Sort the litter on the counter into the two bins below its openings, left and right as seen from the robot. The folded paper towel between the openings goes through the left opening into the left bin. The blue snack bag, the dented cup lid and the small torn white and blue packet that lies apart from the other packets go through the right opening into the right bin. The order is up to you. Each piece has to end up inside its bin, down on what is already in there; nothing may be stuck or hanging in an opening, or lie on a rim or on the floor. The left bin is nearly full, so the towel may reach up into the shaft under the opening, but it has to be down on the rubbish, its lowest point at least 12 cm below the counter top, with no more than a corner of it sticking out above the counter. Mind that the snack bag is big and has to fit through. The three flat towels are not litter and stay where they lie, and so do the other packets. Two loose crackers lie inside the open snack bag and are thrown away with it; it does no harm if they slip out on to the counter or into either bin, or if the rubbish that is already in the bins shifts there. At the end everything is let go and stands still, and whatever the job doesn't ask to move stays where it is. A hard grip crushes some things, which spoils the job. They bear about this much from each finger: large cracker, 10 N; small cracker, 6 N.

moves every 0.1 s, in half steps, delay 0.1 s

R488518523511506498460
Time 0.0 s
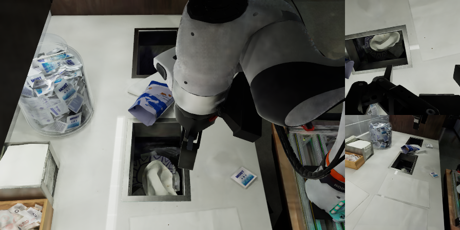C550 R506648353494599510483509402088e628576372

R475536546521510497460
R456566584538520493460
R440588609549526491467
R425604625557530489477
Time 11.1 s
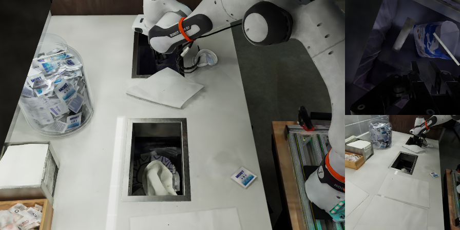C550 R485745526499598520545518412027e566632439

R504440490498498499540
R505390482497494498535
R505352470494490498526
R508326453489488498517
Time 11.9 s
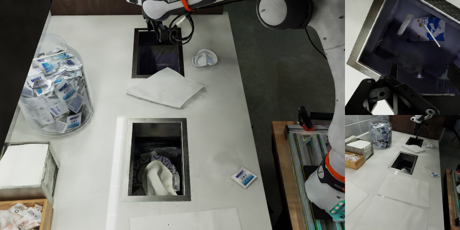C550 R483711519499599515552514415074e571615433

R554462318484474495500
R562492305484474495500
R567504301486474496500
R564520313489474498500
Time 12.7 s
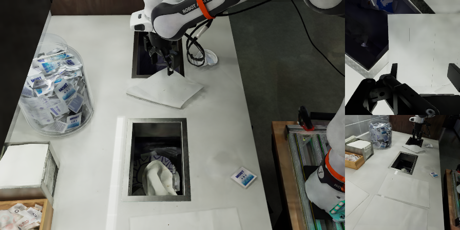C550 R491710471502600500570499429074e582591415

R523592472502494504500
R510574495504496505500
R501562506505498503500
R497540508505498503500
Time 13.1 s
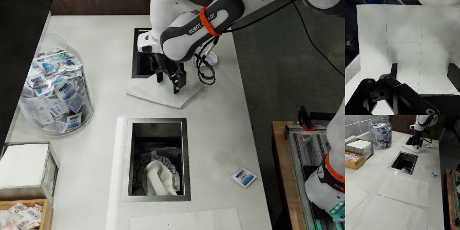C550 R495723464501600497572497430074e581592416

R494524506505498503500
R494512506505498503500
R494510506506498502500
R494510506506498502500
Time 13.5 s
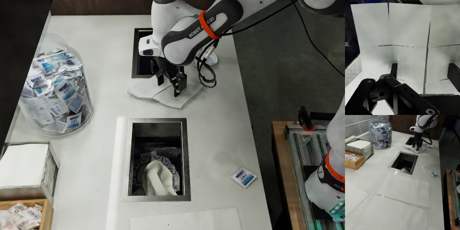C550 R496726465501600497572497430074e580593418

R494510506506498502500
R495510504505500503500
R496510502
R499508502
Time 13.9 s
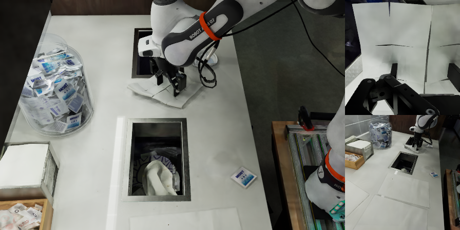C550 R495726465501600499573499432074e580593418

R500508500
R500508500
R500506500
R500506500
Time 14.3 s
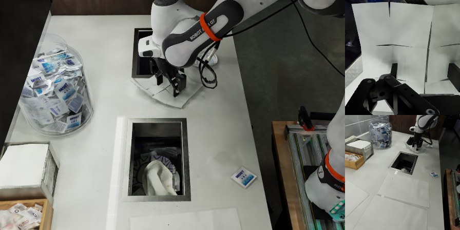C550 R495726465500600500573499431074e580593418

R500506500
R500506500
R500506500
R500506500
R500506500
R500506500
R500506500
R500506500
R500506500
R500506500
R500504500500502500460
R500500500500502500460
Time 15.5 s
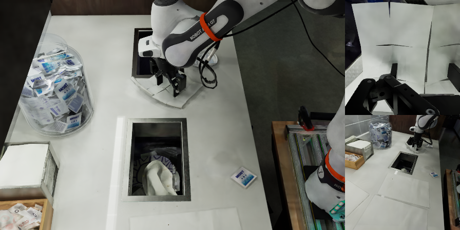C550 R495726465500600500573499431074e580593417

R501498498500502500460
R505504496498502499460
R508510495498502499460
R511514490497502498460
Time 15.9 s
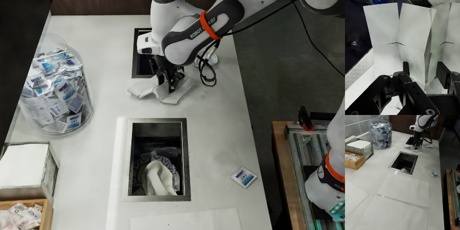C550 R493723467499600502573502431040e581593417

R515518488495502497464
R515516488495502497474
R517518487496502495482
R517518487496502495484
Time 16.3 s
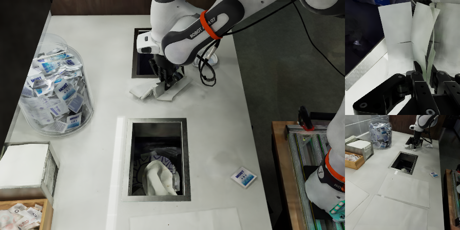C550 R493723467498600502573503431015e581593417

R517488487496502495484
R517458487496502495484
R517406480496498495490
R514354474496496495490
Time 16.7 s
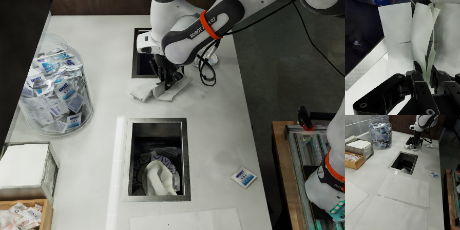C550 R493722467499600502573502431015e581592415

R505332439497482498490
R501330406498470499490
R497372359498454499490
R501414327497444498490
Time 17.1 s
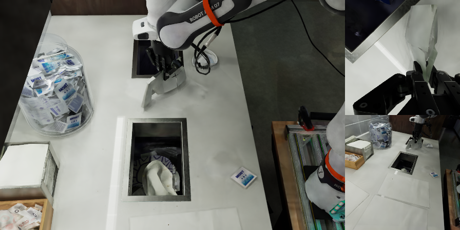C550 R491704460499600501578501437015e585586407

R505450309497438498490
R507468306498434496490
R508474308499434497490
R506476315500434500490
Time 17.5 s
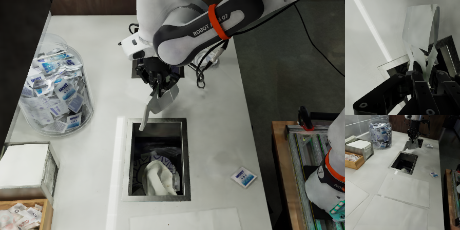C550 R488698432500600500593500463015e589580394

R505500332502438501490
R503524350501444503490
R505566394501458503490
R505600432499470502490
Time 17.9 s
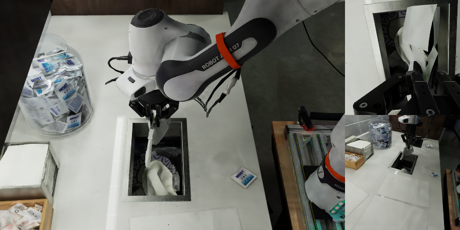C550 R487701406501600500600499492015e589579387

R504624472499482502490
R499638490497490501490
R494638498
R491632499
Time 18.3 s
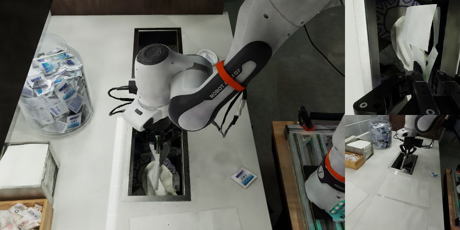C550 R489719400501600501600499502014e583582392

R487610499
R485590498
R481568500
R476552504
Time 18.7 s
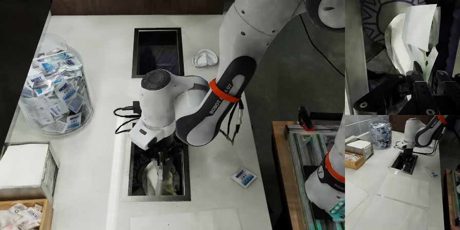C550 R491738399501600499600499503014e572590402

R475526506
R477508507
R480494506
R481488507
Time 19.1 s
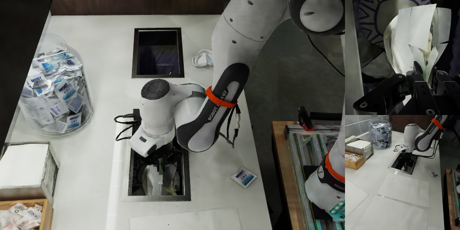C550 R490745399501600498600499503014e568594404

R482486510
R482486510
R486488508
R492490505
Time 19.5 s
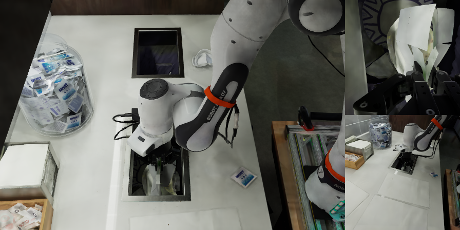C550 R488744399500600499600500503014e568594404

R498494503
R503496502
R506496502
R506498502
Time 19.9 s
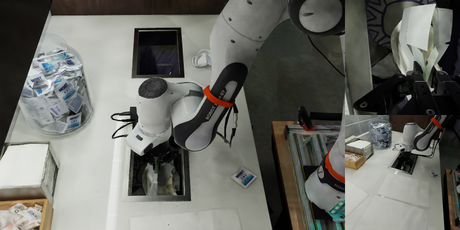C550 R487743400499600499600501502014e568594404

R506498502
R506496502
R503496502
R503496502
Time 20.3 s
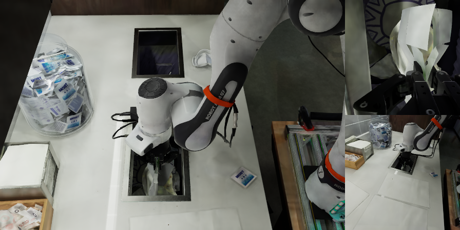C550 R487743400500600499600500502014e568594404

R502496501
hold
hold
hold
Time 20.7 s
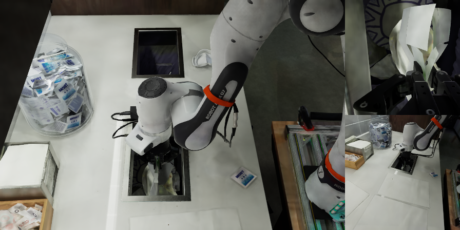C550 R487743400500600500600500502014e568594404

hold
hold
hold
R501500498500500500525
R501500498500500500525
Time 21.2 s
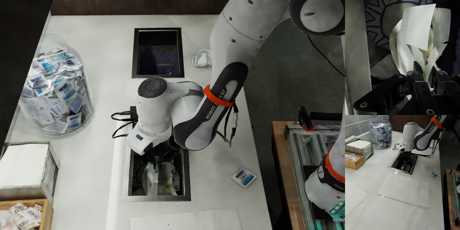C550 R487743400500600500600500502014e568594404

R501500498500500500525
R503500499500500500518
R503470499500500500509
R503440499
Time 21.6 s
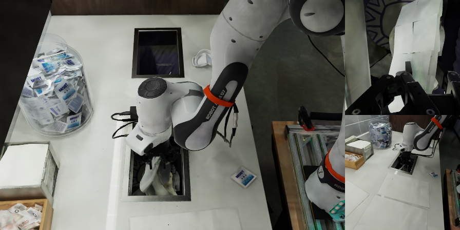C550 R488743400500600500600500502039e569593403

R501390498
R503352499
R510328511499502502500
R519320522500506500500
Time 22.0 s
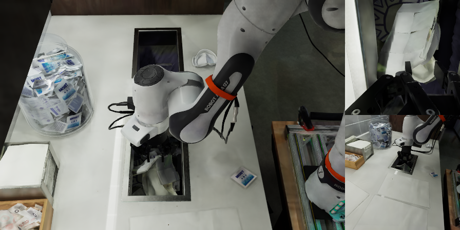C550 R486729400501600500600499500039e575588399

R539348558500520500500
R550378589499534502500
R563430625499550502500
R569468648496562502500
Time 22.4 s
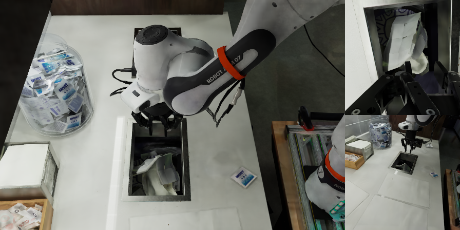C550 R490706408501600502599499487039e589579388

R572496659496570502500
R570508658495574504500
R565512655495576504500
R559510653495576504500
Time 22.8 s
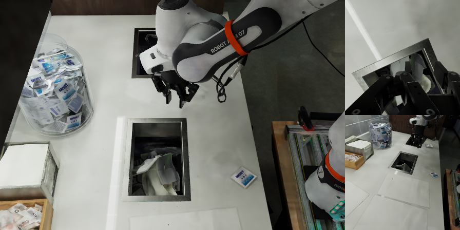C550 R503703434502600502589499453039e594578387

R553510655497578505500
R548512659497578505500
R542514664497578505500
R541518671495576504500
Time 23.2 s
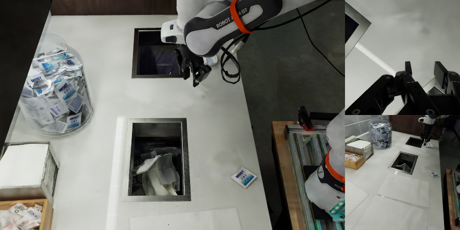C550 R515703457502600502563501422039e596578392

R543522674495576504500
R546524678496576502500
R542524669496570500500
R538524659496566500500
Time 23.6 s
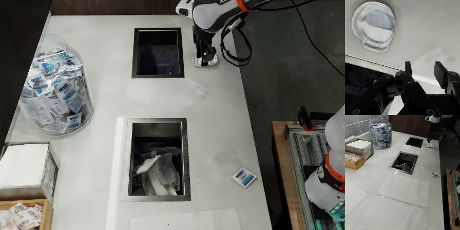C550 R525703481500600502527502404039e595580402

R526524628496552500500
R516524602496540500500
R501522565496522500500
R494520539497512501500
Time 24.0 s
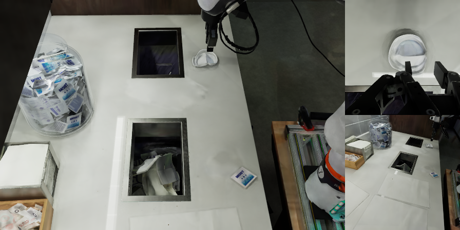C550 R531704498500600501501501400039e594584410

R491518522
R492516516
R493516515
R493516515
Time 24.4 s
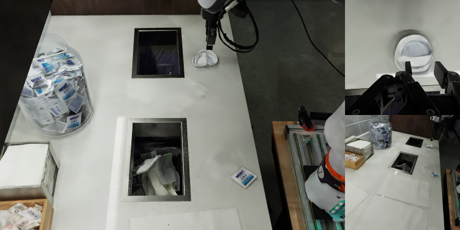C550 R531704500500600501497501400039e593585412

R494516513
R495514511
R499508509
R500502504
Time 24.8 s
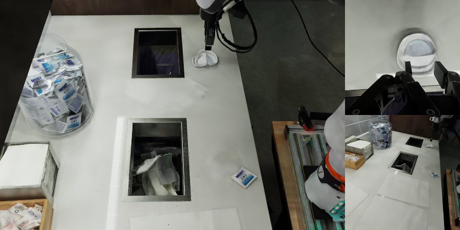C550 R530706501499600500497500400039e593586414

hold
R502496497
R500496496
R502496497
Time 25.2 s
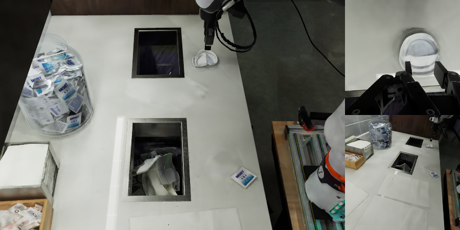C550 R530707502500600500497500400039e592587415

R502496497
R504496498
R504496498
R504496498
R502496497
R500518496501496498540
R499538494501494498540
R499556494500492500540
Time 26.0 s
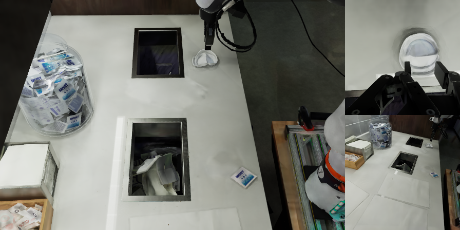C550 R530707502500600500497500400046e592587416

R495568497500492500538
R492572502501494503529
R491570504502494504520
R490564505502494504512
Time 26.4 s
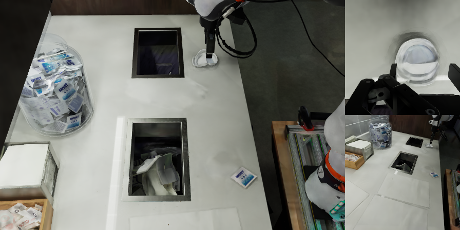C550 R531714500501600499499499400080e591589418

R491558506502494504500
R492552505503496502500
R494550506503496502500
R494538506
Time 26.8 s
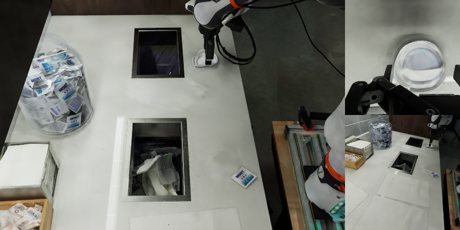C550 R530720500501600498500498400088e590591421

R494528506
R494520506
R494516506
R494516506
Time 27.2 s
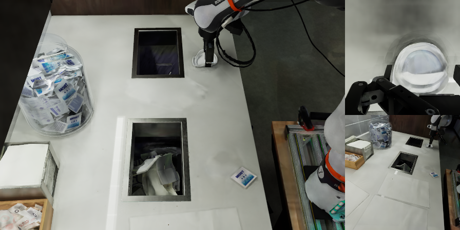C550 R530723500501600498500498400088e590592422

R497514505
R500512504
R501506503
hold
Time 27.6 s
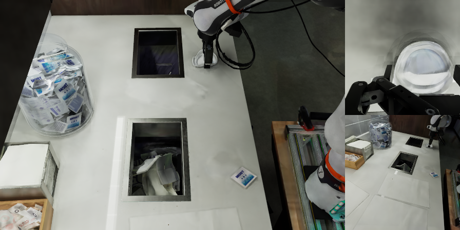C550 R529724501500600500501500400088e589593422

hold
hold
hold
hold
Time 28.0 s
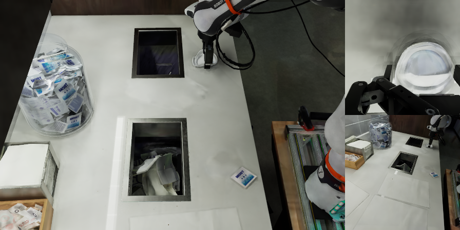C550 R530725501500600500501500400088e589593422

R500496500500500500460
R500496500500500500460
R500496500500500500460
R500496500500500500460
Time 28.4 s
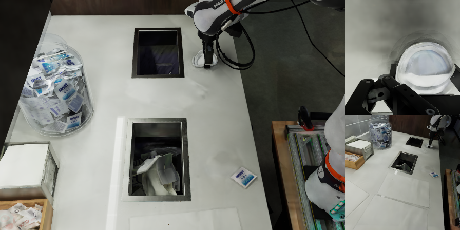C550 R530725501500600500501500400072e589593422

R498468499500500500460
R497440501500500500460
R475406503502500501460
R454382502503500499490
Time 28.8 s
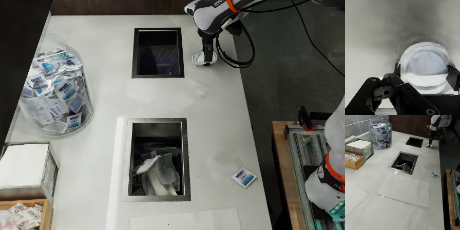C550 R529721502500600501502501400066e589592421

R409396506507500500490
R371424508509502501490
R344462515513504499490
R331494523514506497490
